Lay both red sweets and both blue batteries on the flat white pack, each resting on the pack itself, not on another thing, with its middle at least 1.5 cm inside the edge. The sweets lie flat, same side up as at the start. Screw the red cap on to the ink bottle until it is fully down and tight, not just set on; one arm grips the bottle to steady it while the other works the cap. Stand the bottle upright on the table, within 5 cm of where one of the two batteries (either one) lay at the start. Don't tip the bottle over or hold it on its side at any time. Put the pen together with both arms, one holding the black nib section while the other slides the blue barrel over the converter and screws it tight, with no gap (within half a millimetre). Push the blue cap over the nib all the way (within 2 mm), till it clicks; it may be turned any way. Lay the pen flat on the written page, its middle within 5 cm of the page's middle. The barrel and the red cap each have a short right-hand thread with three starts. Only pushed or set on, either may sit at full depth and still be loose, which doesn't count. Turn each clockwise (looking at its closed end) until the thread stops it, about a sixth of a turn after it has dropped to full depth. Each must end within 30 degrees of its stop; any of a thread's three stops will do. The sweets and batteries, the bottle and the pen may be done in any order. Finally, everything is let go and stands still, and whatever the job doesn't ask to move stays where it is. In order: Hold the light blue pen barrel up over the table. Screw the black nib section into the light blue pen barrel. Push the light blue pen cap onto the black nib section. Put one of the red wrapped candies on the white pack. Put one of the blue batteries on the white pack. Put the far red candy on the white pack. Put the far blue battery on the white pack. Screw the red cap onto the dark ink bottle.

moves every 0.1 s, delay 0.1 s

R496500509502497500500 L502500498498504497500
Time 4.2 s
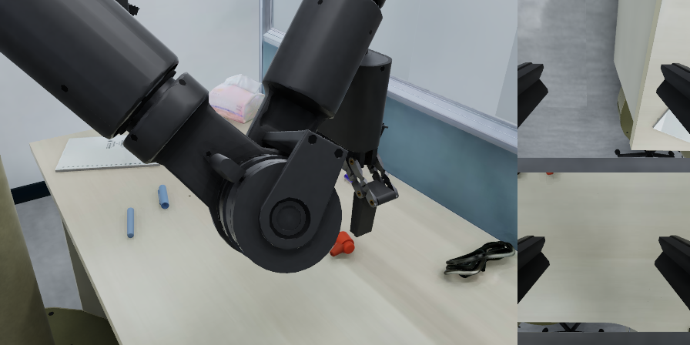C529 R523587381501600502551501414078e499551339 L414593561497600496555498416079e368557556

R489501519503492500500 L506500495495508494500
R479501536506485499500 L510501490490516488500
R472500551509480498500e497501510 L514501487487523483500e470504513
R467500559510477497500e498500512 L515501485488525477500e462509510
R466499560510476496500 L516501484488526473500
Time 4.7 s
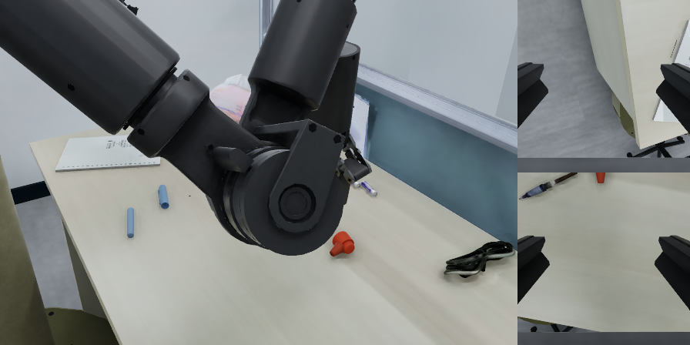C529 R514587400503599513571507430078e497552344 L419594556518596477518473405079e357561557

R465499562510475496500 L516501483491524470500
R465499562509476496500 L516501484494522467500
R464499562509477495500 L516502483499520465500
R464499561510476494500e492501520 L516502484502516465500
R466499558511478493500e493501516 L515501484504513467500
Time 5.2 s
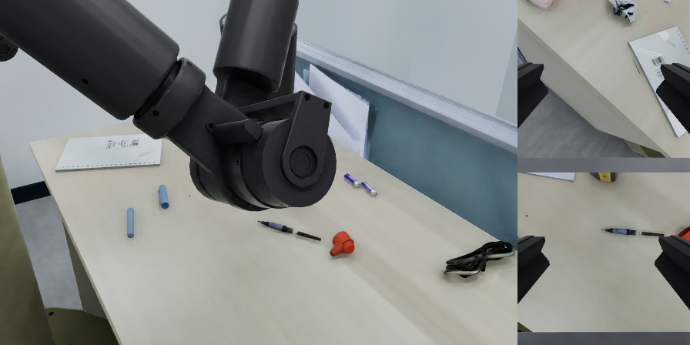C529 R498586432503595531595507469078e493554356 L427595548555571456458478412079e338572549

R467499555510480492500 L514501485505511470500
R474499540508485493500 L510501489503507479500e494514469
R481499526506490496500 L507500493501504486500e501509478
R489501512502495499500 L505499496500502493500
R493501504 L502500499
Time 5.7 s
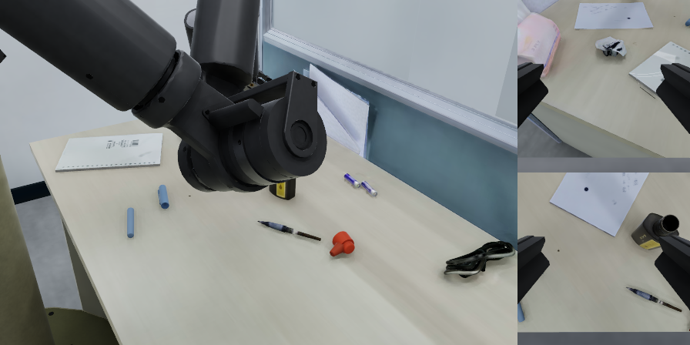C529 R489585450504590543600500490078e490554361 L431596544571551451443501418079e331579535

R495501502 L502499500
R495501502 L502498499
R494501501 L502498499
R494500501 L502499499
R497500501
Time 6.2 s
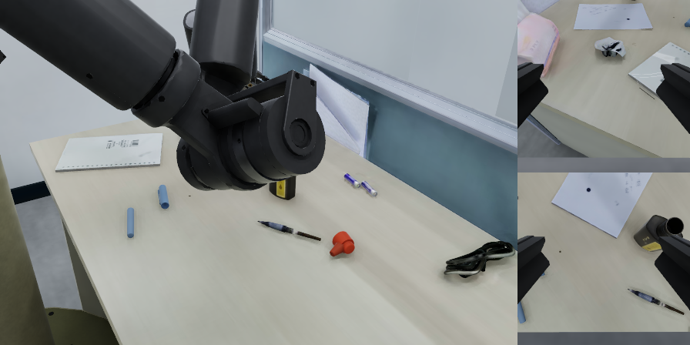C529 R489586450504590543600500491078e490555362 L431596544571551451443501418079e331579535

R498501500
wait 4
R493503497498499499472
R487507494496498499472
R473515489492495499478
R462522483488492498500
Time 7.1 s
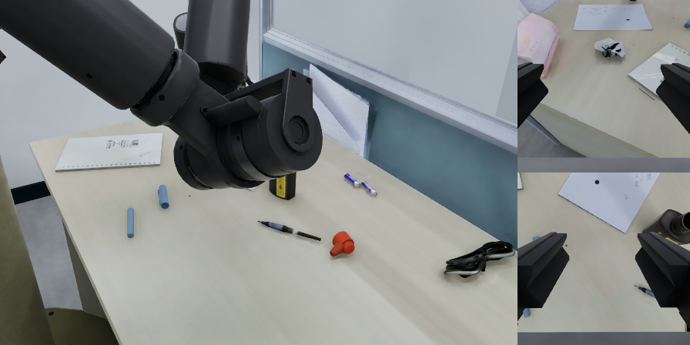C529 R482589448503593537600498495044e488555365 L431596543571551451443500418079e331579535

R455525481486491498506
R452526480485491498500e487499521
R451527480485490499500e485499521
R453527479485490500500
R458526481487491500500
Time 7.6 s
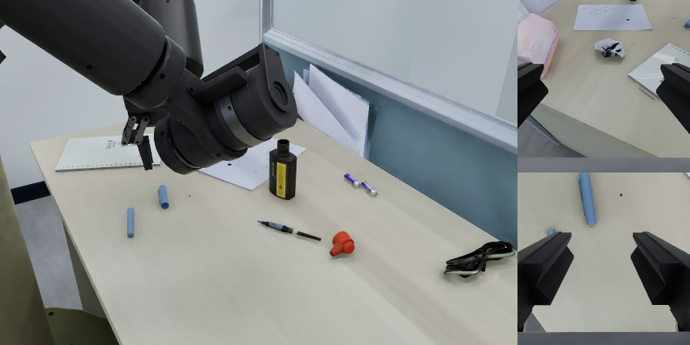C529 R457603437501599511599497514047e481556374 L431596543571551451443500418079e331579535

R462524484489492500500
R478518491493496500500
R492513498
R499507500
R500502500
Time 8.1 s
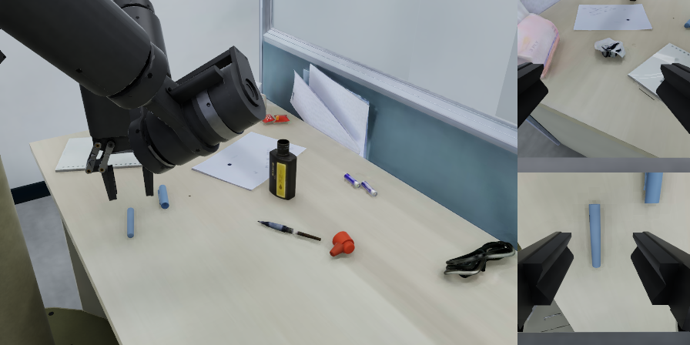C529 R447612433501600500598499520047e474558378 L431596543571551451443500418079e331579535

hold
hold
R498505502500499500483
R497509503500499500483
R496515505500500500486
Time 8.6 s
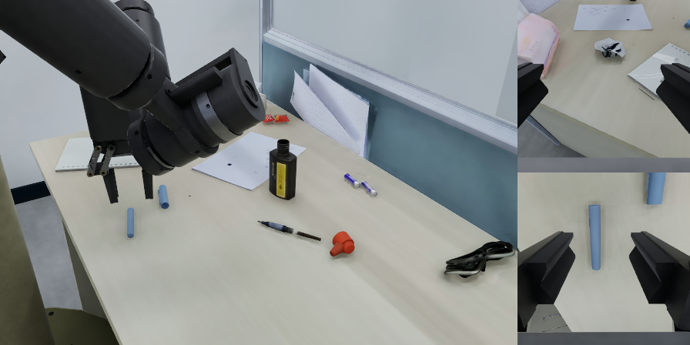C529 R447614433501600500598499521028e474559378 L431596543571551451443500418079e331579535

R495521507
R495521505
R496519503
R498514502
R499509501
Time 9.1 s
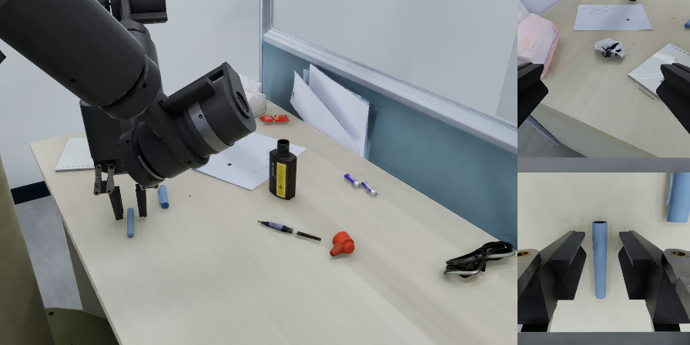C529 R445624436501600500598499521027e471561377 L431596543571551451443500418079e331579535

R500503500500500500473
R500501500500500500473
R500500500500500500482
R500500500500500500490
R500498500500500500490
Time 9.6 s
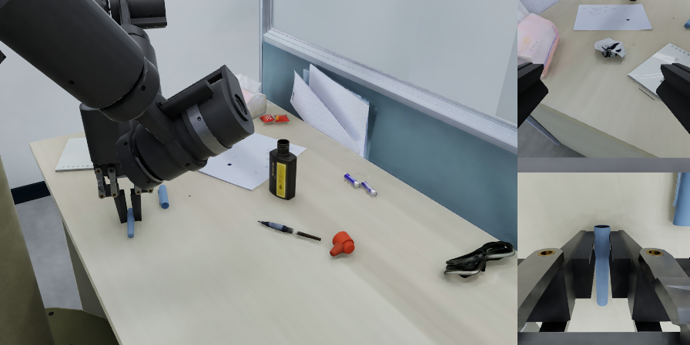C529 R445624436501600500598499521011e471561377 L431596543571551451443500418079e332580534

R500499500500500500490
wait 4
R500494500
R500488500
R506481505501505501490 L506500494497497501460
R511475509502511501490 L512500488494494502460
R521476516504521501490 L523501474486490503460
R529480521505528502490 L531502464478486505473
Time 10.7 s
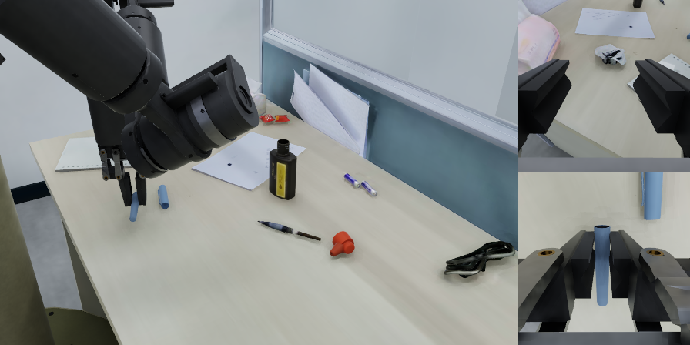C529 R449614439499600503600500503011e472559379 L437596538574547452451489413030e335581526

R539486527506537504490 L537501457474485505493e527510443
R545490532507543505490 L540501454473485504500e527506438
R547492534507545506490 L541501453472484505500
R547492534507545508490 L540502453472484506500
R548492534507545510490 L541502453473484506500e509493440
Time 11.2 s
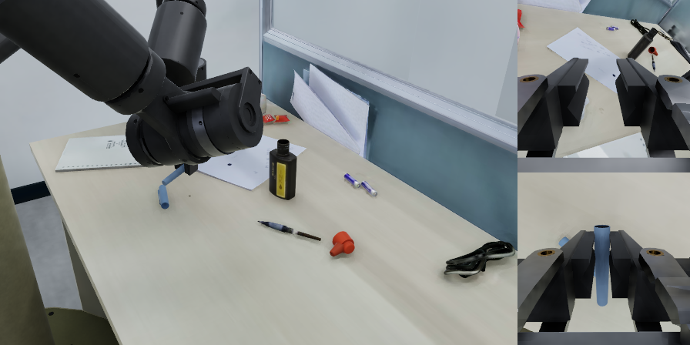C529 R473608455497599517572514432011e473557381 L458597514584532456481441421022e344584498

R547492534507545511490 L541502454473483506500e491494453
R547492534506544512490 L539503457475485505500
R547492535506543513490e506482515 L538504458476488504500
R545491533506541514490e508480514 L536504465481491503500e491502498
R543491531506538514490 L533504471485494501500e497503504
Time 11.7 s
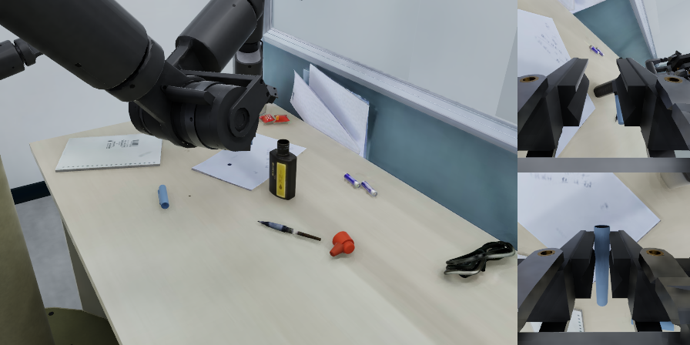C529 R497604473494595532493531405011e474551388 L479598492592521466504411455022e343582481

R530494523504527510490 L523504483493497500500
R518496515502517506490 L515503492
R509498507501508503490 L508501498e500504512
R503499502e505498497 Le496504513
Re505500496
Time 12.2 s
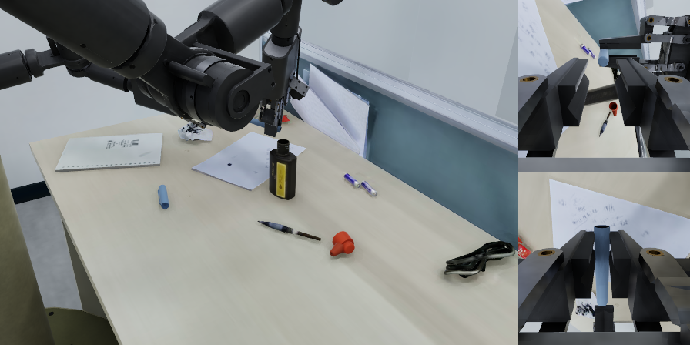C529 R506603480494593538463533413011e475545392 L486599488593520468506408461022e343583483

hold
hold
hold
hold
L502500499
L504500498
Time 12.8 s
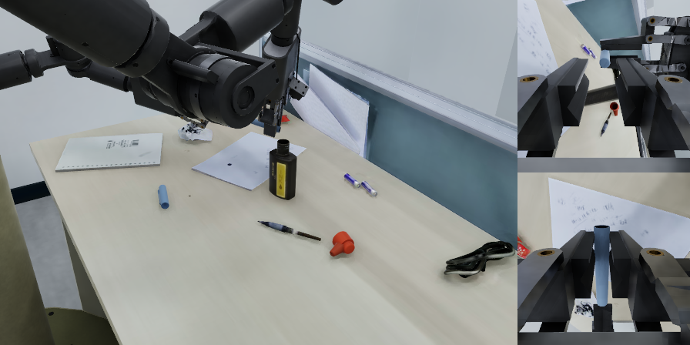C529 R506603480494593537463533413011e476545392 L486600487593520468506408461022e343584486

L510501497499501500500e501505521
L515502495e503506529
L518503495500501499500
L520502493
L519502494
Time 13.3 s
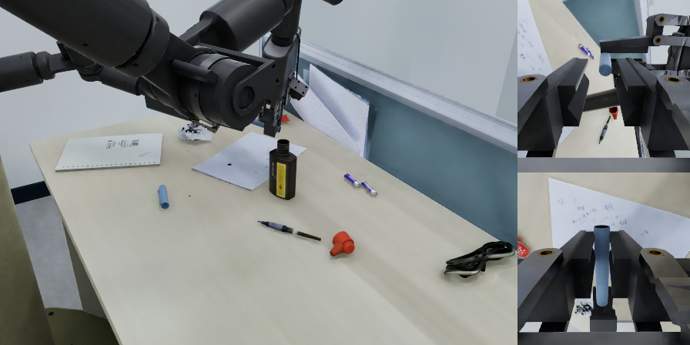C529 R506603480494593537463533413011e476545392 L494601485592519466505408462022e346585493

L518502494e511500520
L514501496e506502525
L508502498
L504501499500500500479
L501500500500500500479e500500505
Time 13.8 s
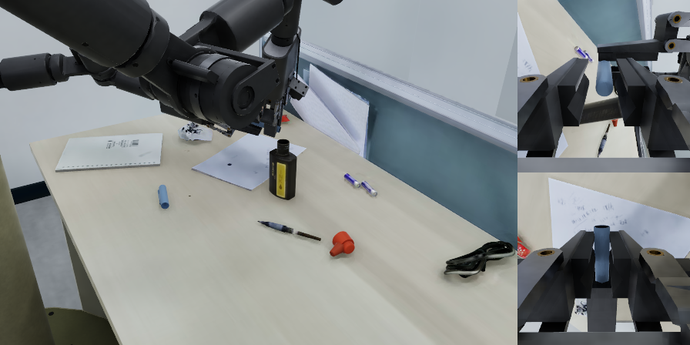C529 R506603480494593537463533413011e476545392 L500602483592519466505407462012e351585499

L500500500500500500489
hold
hold
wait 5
R500499500500500500520
R500499500500500500520
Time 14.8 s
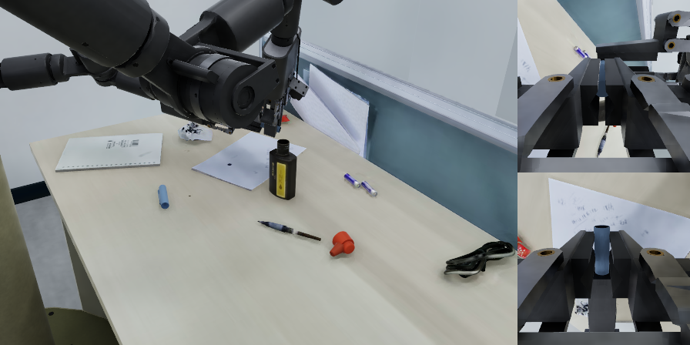C529 R506603480494593537463533413011e476545391 L500602483592518466505407463003e351585500

R500500500500500500518
R500500500500500500507
hold
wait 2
R500495498 L496499502
R500490496 L491498503
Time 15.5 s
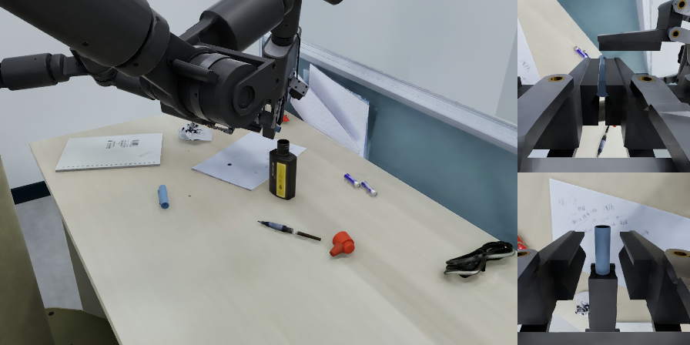C529 R506602480494593537463533413028e477545391 L500601483592518466505407462003e348585500

R501485488499489496522 L479495507e478505513
R501481481498478491522 L469495510e468506516
R502480476497469487517 L462496513
R502481474497462485505e523489485 L459495513
R502484472496458485500e524488483 L458495513
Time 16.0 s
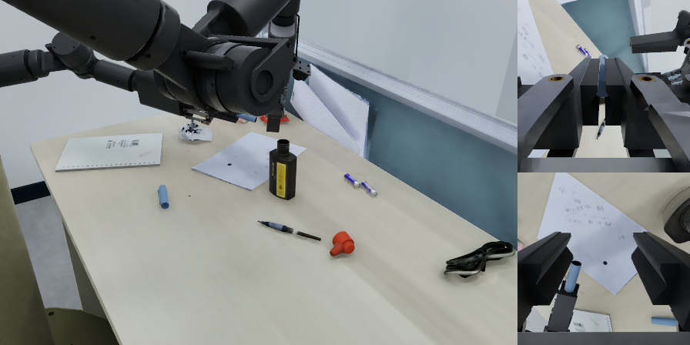C529 R507592470495595532512532406048e483542387 L484598488592518466504408462003e335587505

R502488470495456485500 L459495513
R501494471495456486500 L470497509
R501498471495455487500 L480498505
R501502471495455489500 L491499502
R502505471495455490500 L498501501
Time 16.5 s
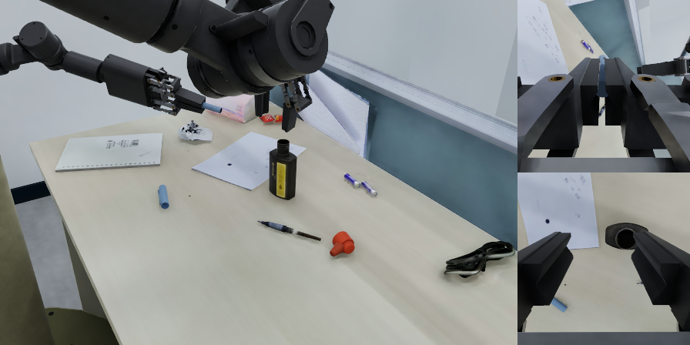C529 R507589455498598520586512450048e493537378 L471596492592518466504408462003e322586508

R502509471494454490500
R501510471494454491500
R500514471494454493500 Le499500507
R501519471493454494500 Le499500508
R501524471493455495500
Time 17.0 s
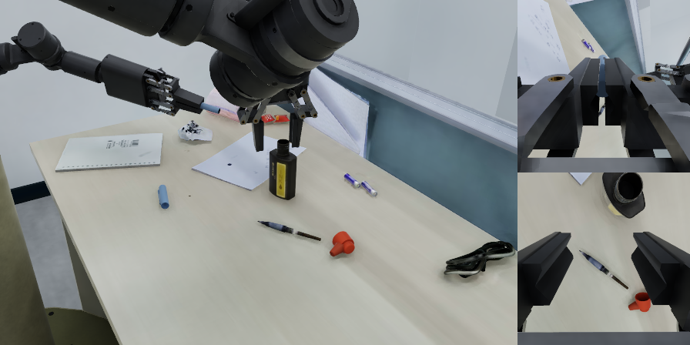C529 R507596440501600507593497537048e499536369 L470596492592519466505407463003e321586509

R501528472493456496500
R501529474494460497500
R500528476494464498500
R500522486496479499500
R500516495499494500500
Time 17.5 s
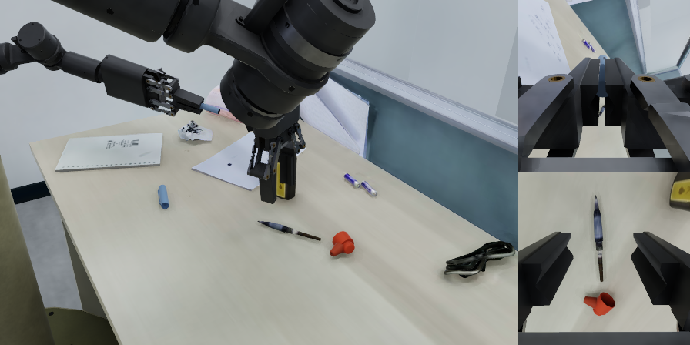C529 R508610428504600498549500587048e501537362 L470596492592518466505407462003e321586510

R501508499
R500502499 Le499500505
Le499500505
hold
hold
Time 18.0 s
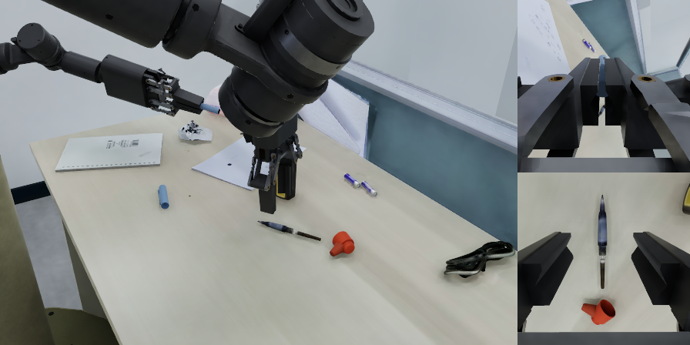C529 R507612428503600498548500588048e501538361 L470596492592518466505407463003e321586511

hold
R501505500500500500482
R501509500500500500482
R501515499500500500486
R500520499
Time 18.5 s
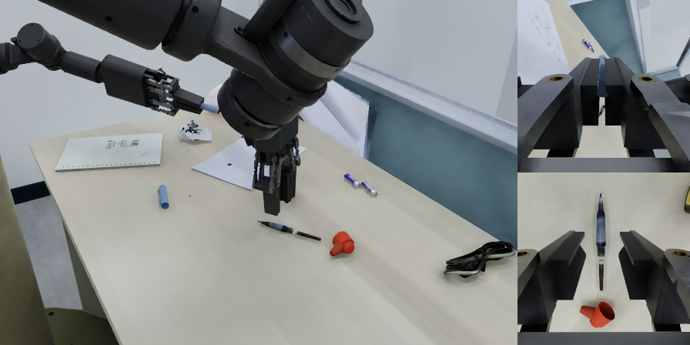C529 R508615429504600499548499588026e500540360 L470596492592518466505407462003e321586511

R500521499
R500520500
R500514500
R500508500
R500503500500500500473
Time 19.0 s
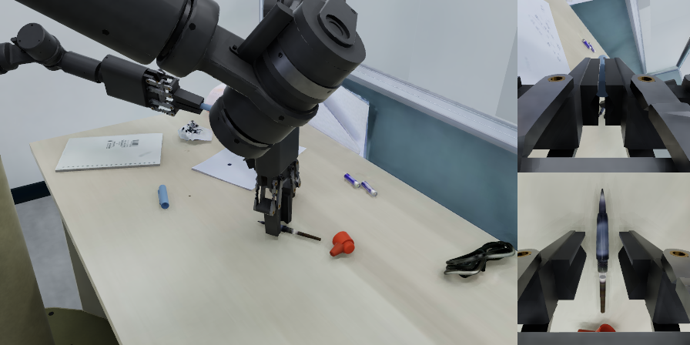C529 R509623428504600498549500587027e499543360 L470596492592518466505407462003e321586511

R500501500500500500473
R500500500500500500482
R500500500500500500492
R500500500500500500492
R500500500500500500492
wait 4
R500493500 L502500499500500501498
R500487500 L505500498
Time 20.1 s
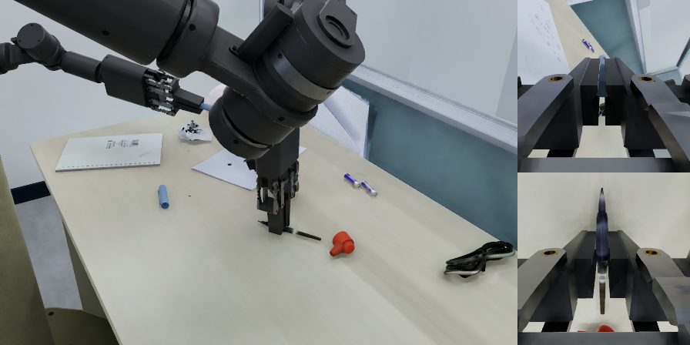C529 R508623428504600498548500587008e498543360 L471596492592519466505407462003e321586511

R496480504501507500492 L504500499
R491475509502513501492
R484477516504523502492
R478481522505532502492
R474488527506540503492
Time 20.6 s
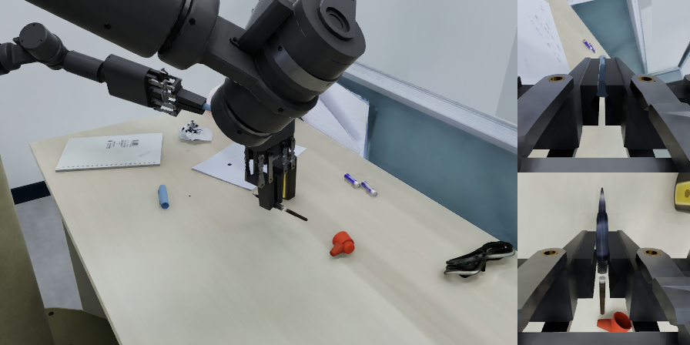C529 R502612434502600503576497565008e497543364 L472596492592519466505408462003e322586510

R472493530507546505492
R477495531507547507492
R483494532506547507492
R490494531506547509492 Le499499507
R495494531506547510492 Le499499508
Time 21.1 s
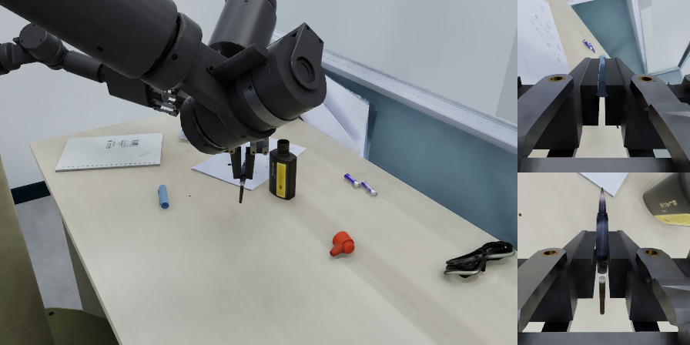C529 R492608450497599516598506479008e488549372 L472596492592519466506407463003e322586510

R500495530505548511492e478510520
R502494532505547512492e477509521
R508495530504546514492
R514494530504546515492
R522494530504546516492
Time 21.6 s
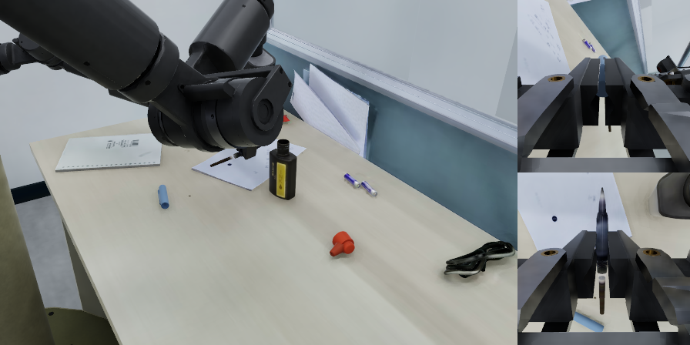C529 R496605466494596528539528412008e479551382 L472596492592519466505407462003e322586512

R527494530504546517492
R527495528503542517492
R525494527503538516492 Le499499507
R511494518502523510492 Le499499508
R498495510501509504492e503495502
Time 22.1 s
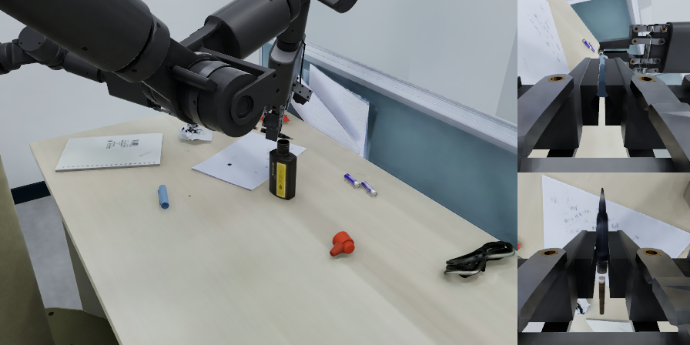C529 R508603479492592539465533413008e477546391 L472596492592519466506407463003e322586513

R497498504500503502492e504498498
hold
hold
hold
hold
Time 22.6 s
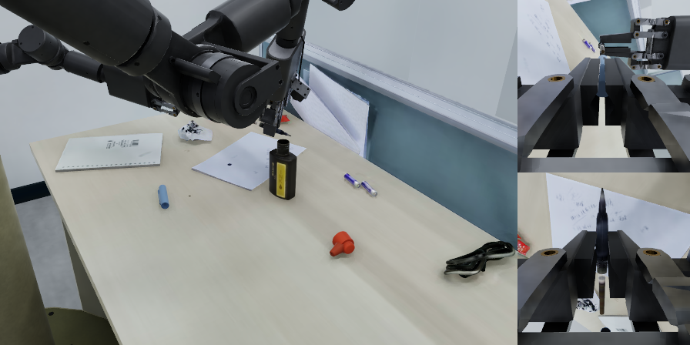C529 R506603480490592539462533413008e477544391 L472596492592519466505407462003e322586513

hold
hold
R499501498 L503501499
R498501496 L505501498
R499501497 L510502496
L513502495
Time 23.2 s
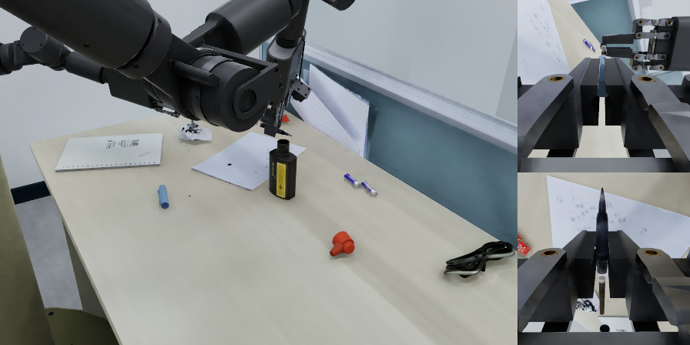C529 R506603479491592539462533413008e477545390 L474597491592520466506408462003e324586513

L511501496
Re506499495 L508501497
Re506500495 L504501499
hold
hold
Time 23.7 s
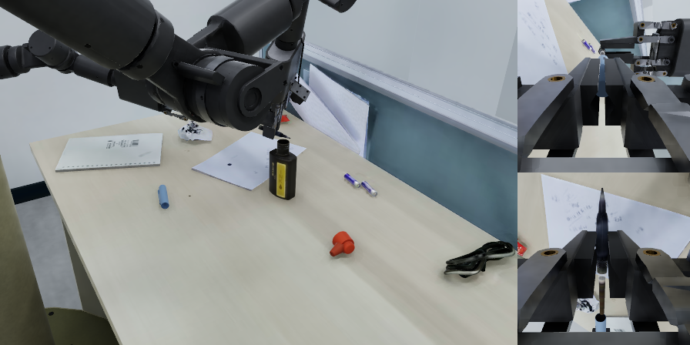C529 R506603479490592538462532413008e478545389 L477598490592519466506407462003e327587512

hold
hold
hold
hold
hold
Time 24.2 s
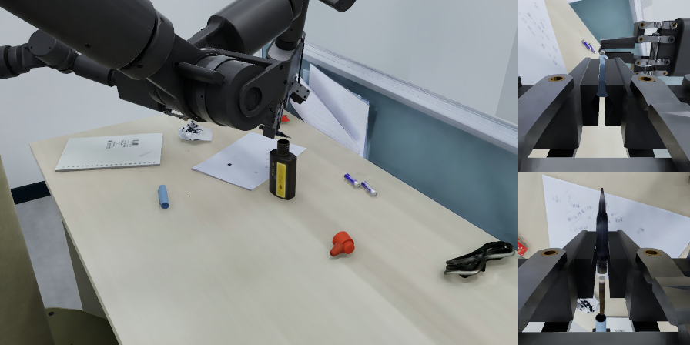C529 R506603479491592539462533413008e478545389 L477597490592519466506407462003e328587512

R500500501 L502500499
R500501502 L503500499
L505501498
L507502497
L507501497
L505500498
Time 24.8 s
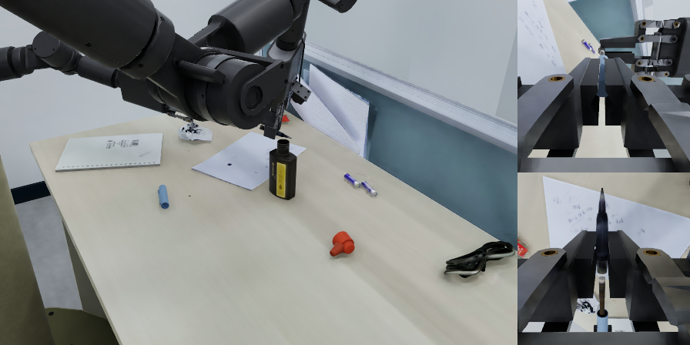C529 R506603479491592539462533413008e479545389 L480598489592519466506407463003e329587511

Re505500496 L502500499
Re505500495
hold
hold
hold
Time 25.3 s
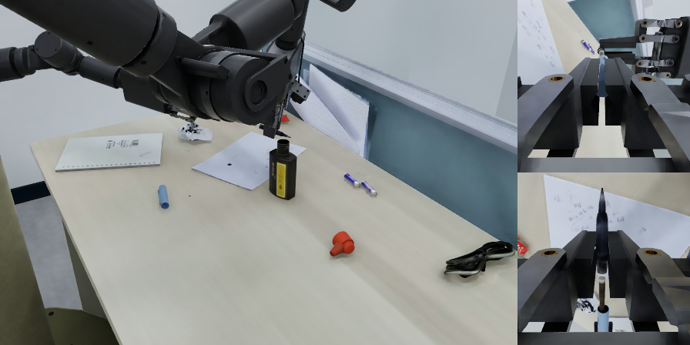C529 R506603479491592539462533413008e480545389 L480598489592519466506407463003e331587511

hold
L502500500
L503501499
L507502498499500501498
L510502497497499502498
L513502496495499502498
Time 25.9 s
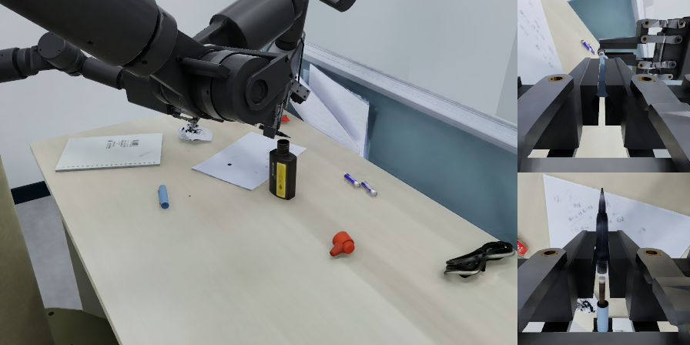C529 R506603479491592539462533413008e480545389 L483599488592520466507407464003e333587510

L514503496494499502498
L514503496494499502498
L514503496495499502498
L513502496496499501498
L511502496497499501498e510499504
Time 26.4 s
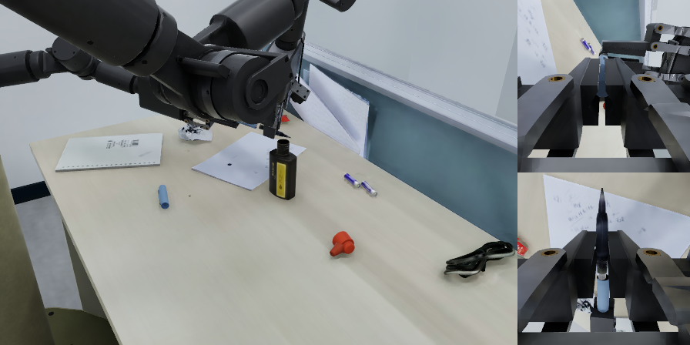C529 R506603479491592539462533413008e480545389 L490601485592520466511404473003e340587507

L509502497e508499506
L509501498
L506501498
L504501498
L502500499
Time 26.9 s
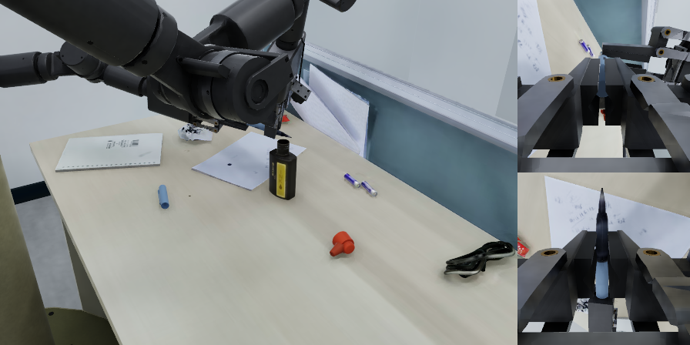C529 R507603479491592539462533414008e480545389 L494602484592520466512404475003e343586509

hold
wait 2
L500500500518504493498
L500500500537508486498
L500500500542509485498
L500500500542509485498
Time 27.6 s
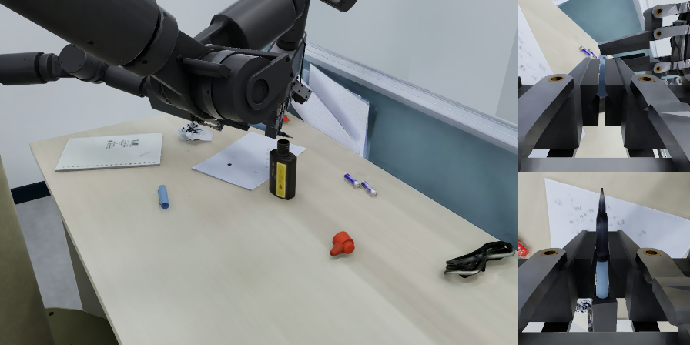C529 R507603479491592539462533414008e480545388 L494602484592520466493423436003e344586515

L500500500541509484498
L500500500541509484498
L500499500542508485498
L500500500542508485498
L500500500542509485498
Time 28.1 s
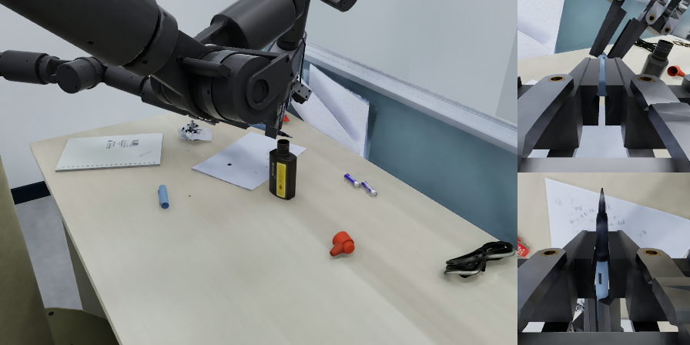C529 R507603479491592539462533414008e480545388 L495601485592520467467495406004e344584524

L500500500500500500498
L500500500500500500497
L500499500511503496498
L500500500505501498498
hold
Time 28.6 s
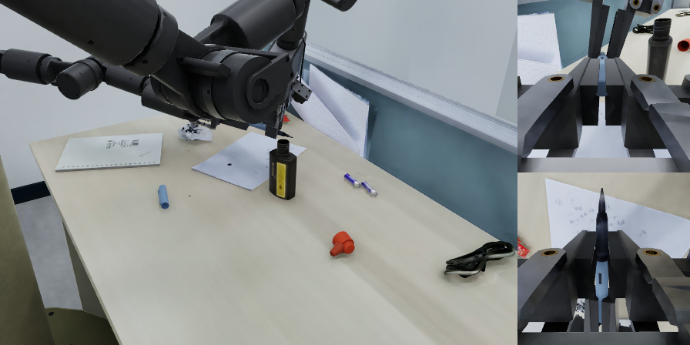C529 R507603479491592539462533414008e480544389 L495601485592520467464512408004e344583527

L495499501
L490498504
L493499503
L498500501
R502500499
